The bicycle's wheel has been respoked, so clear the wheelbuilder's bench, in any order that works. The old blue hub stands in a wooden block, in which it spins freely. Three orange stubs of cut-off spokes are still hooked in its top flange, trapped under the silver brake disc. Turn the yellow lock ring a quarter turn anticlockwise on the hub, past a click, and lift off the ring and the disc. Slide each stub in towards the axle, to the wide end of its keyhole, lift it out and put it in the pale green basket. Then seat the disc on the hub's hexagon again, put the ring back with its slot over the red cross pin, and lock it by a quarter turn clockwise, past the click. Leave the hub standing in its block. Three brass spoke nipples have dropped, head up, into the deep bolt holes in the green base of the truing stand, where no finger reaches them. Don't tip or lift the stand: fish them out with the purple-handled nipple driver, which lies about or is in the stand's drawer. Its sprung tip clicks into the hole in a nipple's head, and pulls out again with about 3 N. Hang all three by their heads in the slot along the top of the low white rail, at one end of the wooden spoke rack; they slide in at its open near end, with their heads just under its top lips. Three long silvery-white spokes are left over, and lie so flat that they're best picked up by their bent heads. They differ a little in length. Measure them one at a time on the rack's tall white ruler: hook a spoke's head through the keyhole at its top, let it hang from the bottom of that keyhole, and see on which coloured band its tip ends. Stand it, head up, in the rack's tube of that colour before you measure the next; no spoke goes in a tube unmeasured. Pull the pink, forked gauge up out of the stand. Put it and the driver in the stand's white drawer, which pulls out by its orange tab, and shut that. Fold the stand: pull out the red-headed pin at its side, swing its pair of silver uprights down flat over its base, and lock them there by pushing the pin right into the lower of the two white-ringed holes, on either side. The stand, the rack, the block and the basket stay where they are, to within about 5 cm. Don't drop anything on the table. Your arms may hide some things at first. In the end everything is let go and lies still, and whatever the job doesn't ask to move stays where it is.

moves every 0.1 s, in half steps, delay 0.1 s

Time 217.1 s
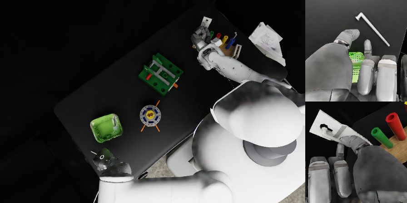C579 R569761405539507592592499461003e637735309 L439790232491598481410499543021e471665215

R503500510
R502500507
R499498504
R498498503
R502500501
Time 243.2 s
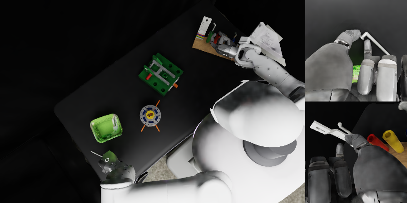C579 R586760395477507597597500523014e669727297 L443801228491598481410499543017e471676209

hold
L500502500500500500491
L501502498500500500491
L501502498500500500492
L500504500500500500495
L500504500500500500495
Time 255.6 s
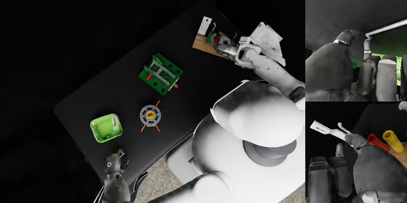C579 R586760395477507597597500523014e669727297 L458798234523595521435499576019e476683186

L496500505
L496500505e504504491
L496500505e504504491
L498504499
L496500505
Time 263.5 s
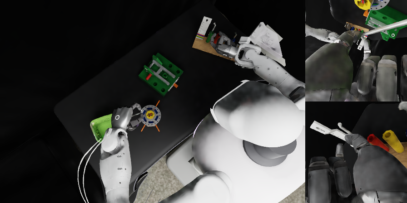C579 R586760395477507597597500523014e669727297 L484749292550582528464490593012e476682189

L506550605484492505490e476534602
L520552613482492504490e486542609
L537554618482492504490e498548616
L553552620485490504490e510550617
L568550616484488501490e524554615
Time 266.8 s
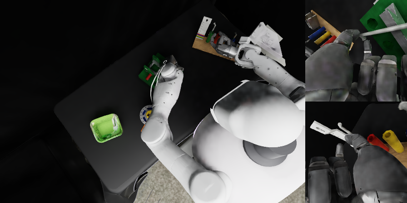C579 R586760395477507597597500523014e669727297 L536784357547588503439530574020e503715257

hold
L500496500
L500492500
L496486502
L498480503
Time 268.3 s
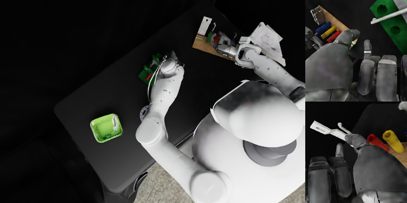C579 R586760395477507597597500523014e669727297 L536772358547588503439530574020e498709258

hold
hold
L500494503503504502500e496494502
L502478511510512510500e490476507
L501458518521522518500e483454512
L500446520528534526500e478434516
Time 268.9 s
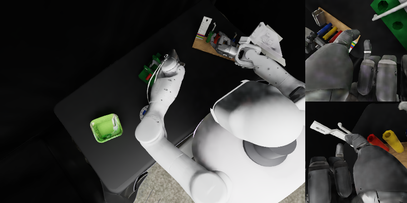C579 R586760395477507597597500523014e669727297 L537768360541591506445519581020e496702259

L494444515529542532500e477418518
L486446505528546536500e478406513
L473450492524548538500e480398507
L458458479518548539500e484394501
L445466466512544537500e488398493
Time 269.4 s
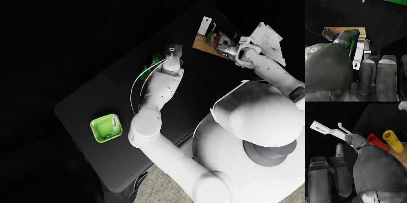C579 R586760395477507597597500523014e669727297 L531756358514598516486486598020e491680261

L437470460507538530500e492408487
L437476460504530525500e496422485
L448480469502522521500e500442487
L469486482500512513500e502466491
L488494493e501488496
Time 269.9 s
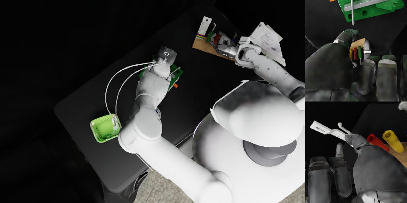C579 R586760395477507597597500523014e669727297 L518751350497598517513483598020e489661259

hold
hold
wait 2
L497504490499506502500e500496497
L487518460495516506500e499484494
L473532422490528510500e500470487
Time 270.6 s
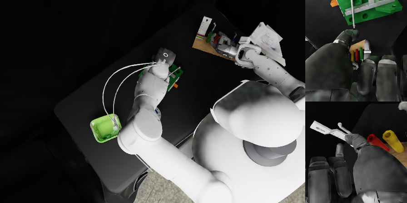C579 R586760395477507597597500523014e669727297 L516752346496599516518485597020e489659258

L457538388484538511500e500458483
L442536357477542510500e501452478
L434526338473542510500e502450474
L432514331474538505500e503452472
L438500343474530501500e505456474
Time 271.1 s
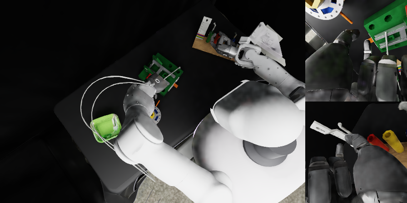C579 R586760395477507597597500523014e669727297 L500761304490599496556509583020e489647252

L454492375480522500500e504466478
L474492425487514500500e502480487
L491496476496504499500e501492496
hold
hold
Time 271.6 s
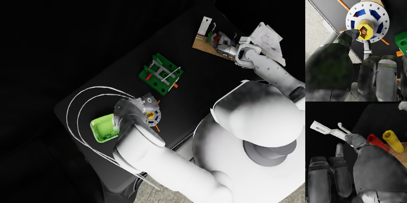C579 R586760395477507597597500523014e669727297 L494760286489599487564517575020e490642249

hold
hold
L500500500500500500532
L500500500500500500532
L500500500500500500515
hold
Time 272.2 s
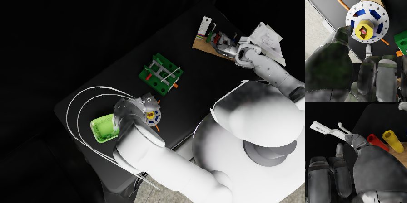C579 R586760395477507597597500523014e669727297 L494760286489599487564517575050e490642249

hold
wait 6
R493498500501500498500e499500502
R476494499508494496500e493500510
R452486497515486494500e488500523
R432476494520480490500e482496534
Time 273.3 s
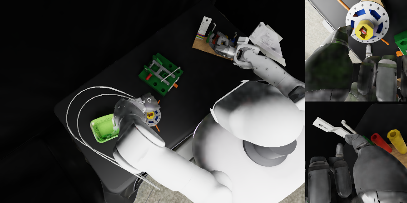C579 R580759394472503596596495528014e667727300 L494760286489599487564517575051e490642249

R416468492528474486500e478494543
R404462488536470482500e473488552
R399460482543466480500e470482557
R398458476547462478500e469476562
R404462471549460474500e469470562
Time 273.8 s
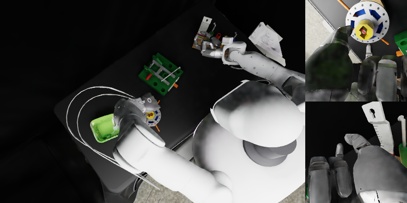C579 R557751389446482582582468547014e661723311 L494760286489599487564517575051e490642249

R413466470554458471500e469464562
R426474469557456470500e470456560
R442484474557458468500e474450558
R462494481556460465500e478446553
R479500492556462465500e481444546
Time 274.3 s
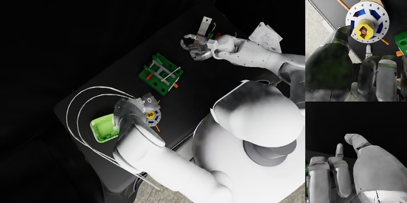C579 R537747380412472539545423545014e653713327 L494760286489599487564517575051e490642249

R496508502553466462500e486444539
R510512513550470463500e490444533
R523514522545472464500e492448527
R530512527540476467500e494452521
R533510530534482471500e498458516
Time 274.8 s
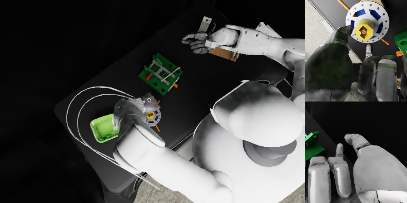C579 R540752382400497501503401510014e650699336 L494760286489599487564517575051e490642249

R531506528526488475500e500466510
R525504524518492483500e500476507
R515502514510496490500e500486503
R505498504e502496501
hold
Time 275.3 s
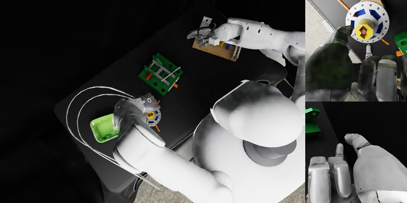C579 R546753388401515493486401491014e649691339 L494760286489599487564517575051e490642249

hold
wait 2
R497504498501498498500e497500500
R488510486506490495500e489500504
R474516471514482491500e480498507
R461522458521474488500e470496510
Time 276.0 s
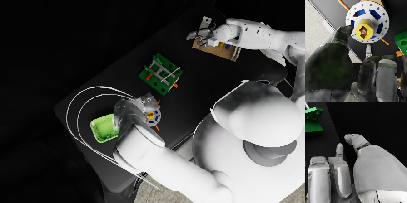C579 R544755385402519488483402487015e648691339 L494760286489599487564517575051e490642249

R454528448526466485500e462496511
R451532438530460483500e455492514
R452532431536454482500e448488513
R453532430543448480500e443484512
R457532430546444479500e437480510
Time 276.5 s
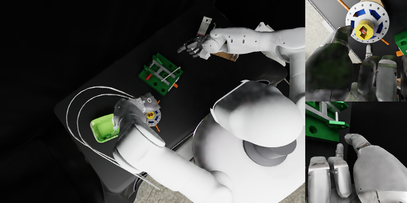C579 R533764370417542463478416451015e636689342 L494760286489599487564517575051e490642249

R464532435547440480500e436474509
R472530441550438480500e435472506
R478526449553436480500e436468502
R487524458552436481500e437466498
R494522468549436482500e441464496
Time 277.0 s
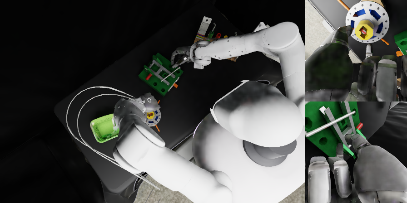C579 R526773355455577455506452412015e620682344 L494760286489599487564517575051e490642249

R500518480546440482500e445464494
R504512488543446482500e450464490
R508508496539450484500e457466490
R508506503532456487500e464472491
R506502505527466488500e470478490
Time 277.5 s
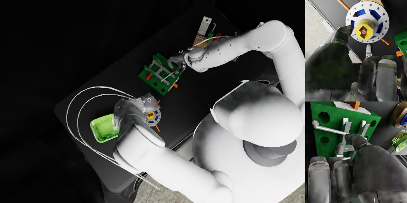C579 R528778352491598480552487415015e606672342 L494760286489599487564517575051e490642249

R506500505520476490500e479482492
R505500504509486494500e488490496
R500500500502494497500e496496499
hold
hold
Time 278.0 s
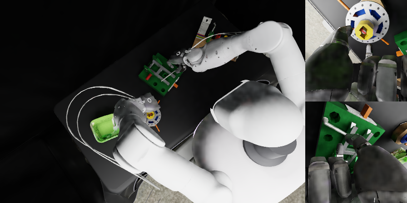C579 R528778353498599488561492421015e602669341 L494760286489599487564517575051e490642249

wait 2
R501504498
R503508500
R503514500
R501518498
R501522496
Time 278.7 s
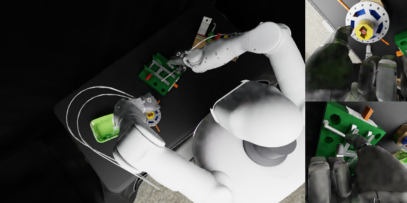C579 R529780352499599488561491421015e602671340 L494760286489599487564517575051e490642249

R501522496
R500520497
R500518497
R500510497502498501495
R498504499502498501495
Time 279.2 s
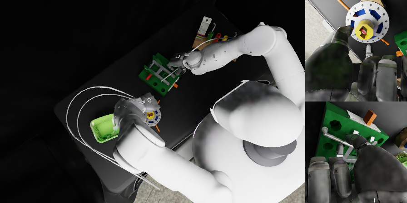C579 R529785352499599488561492421014e601675340 L494760286489599487564517575051e490642249

hold
hold
hold
hold
R500498500499500502489
R500500500499500502489
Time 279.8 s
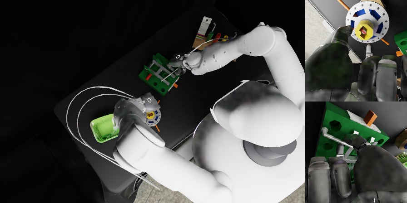C579 R529785352498599489562492422007e600675340 L494760286489599487564517575051e490642249

Re492494497
Re491494496
hold
R500492500
R502484501
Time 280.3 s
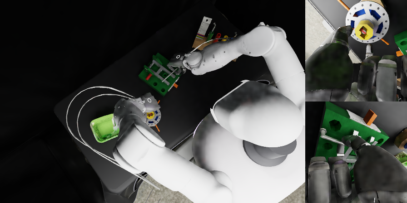C579 R529785352498599488562492422003e600674340 L494760286489599487564517575051e490642249

R502466501
R502452501
R499450504
R500454503
R500474503
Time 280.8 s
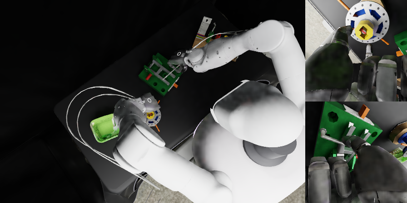C579 R529773351498599488562492422003e603667340 L494760286489599487564517575051e490642249

R500494503
hold
hold
R501502498496502499499e498500499
R498506489489508502499e505508504
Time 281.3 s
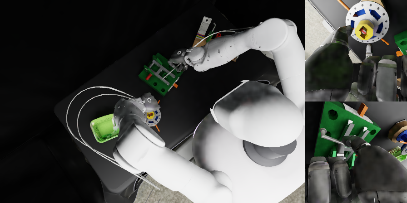C579 R529773352498599488562492422003e604665341 L494760286489599487564517575051e490642249

R500512477478516503499e514520508
R498514469466524505499e524532511
R495512464457528508499e533540512
R496508462449534512499e539546512
R494502465445540514499e547550510
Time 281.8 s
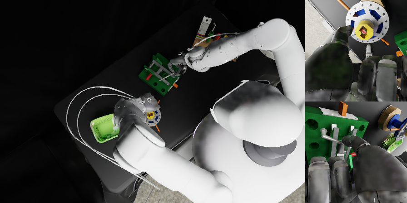C579 R528775343484589457544467416003e611674343 L494760286489599487564517575051e490642249

R491494476440542517499e552554507
R493484490436544519499e558554503
R494474508436548522499e563552500
R500466530438552526499e566550495
R510460553440554530499e569546492
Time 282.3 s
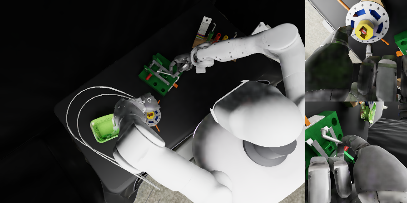C579 R525770341448551431522431432003e624686344 L494760286489599487564517575051e490642249

R520458573444552531499e567540488
R533458590450552530499e565534484
R546458599457552530499e563528482
R556462602464548531499e559522482
R563466600471544528499e552516481
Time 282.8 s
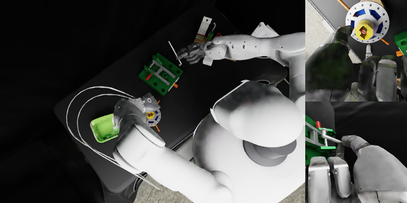C579 R534757366409496458521410462003e643696339 L494760286489599487564517575051e490642249

R564472591478538523499e545510484
R558476576484532518499e535506486
R546482555489524514499e526504489
R529490532494514508499e515502494
R510496513498506503499e504500498
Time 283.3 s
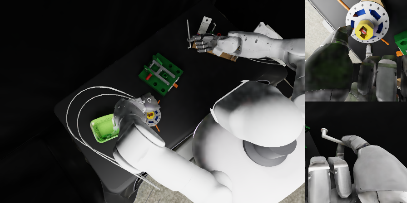C579 R547751383404477484526409469003e651698336 L494760286489599487564517575051e490642249

R502500504
hold
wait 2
R496494499498500503499e497502500
R480486493492502511499e494510498
R465474486483506522499e488520496
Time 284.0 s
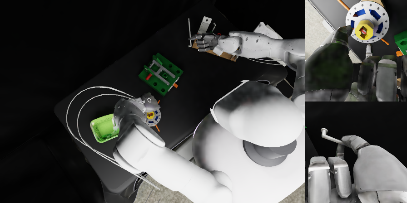C579 R546750383404475486529409470003e651699336 L494760286489599487564517575051e490642249

R453462480476508532499e485528494
R448452479470510540499e480536490
R452446481462514547499e478544486
R458444489456520552499e478552479
R471450498449524554499e476558472
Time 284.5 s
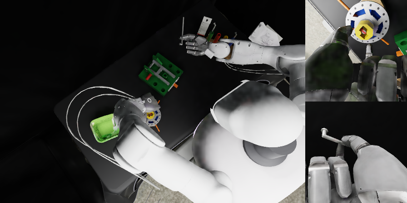C579 R534737379420440509559420490003e647708333 L494760286489599487564517575051e490642249

R488462509442526557499e478560466
R509476522437530558499e478560459
R526496529434534555499e480560453
R542520534432536551499e482560447
R555544534430538550499e486556442
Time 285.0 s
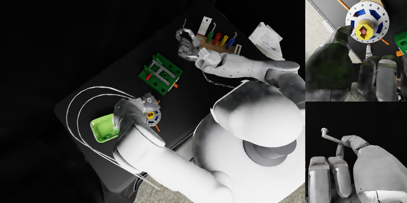C579 R535729385470431566592462502003e641724322 L494760286489599487564517575051e490642249

R564566525431538546499e487550440
R568580516433538542499e491546438
R568586506438534536499e493540440
R564586498444530531499e496532445
R557582490451528526499e496526452
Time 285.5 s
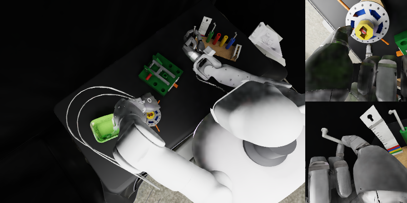C579 R553747391519482597598497480003e639736307 L494760286489599487564517575051e490642249

R546570485462522521499e497518460
R534552485471516516499e498514469
R519530492483510510499e499508482
R505512496495504504499e499502494
hold
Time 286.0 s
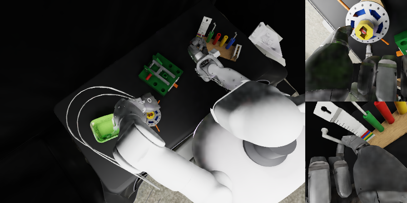C579 R563760389535513593593504465003e638740299 L494760286489599487564517575051e490642249

hold
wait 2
R510500537506498499499e500496510
R533498602513492500499e496488529
R542496611514492501499e496486532
R522498551507496500499e498492516
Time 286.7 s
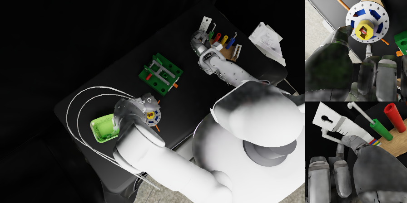C579 R568760405531506595595506468003e638739302 L494760286489599487564517575051e490642249

R501500508
hold
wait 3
R502502504
R502502507
R502500507
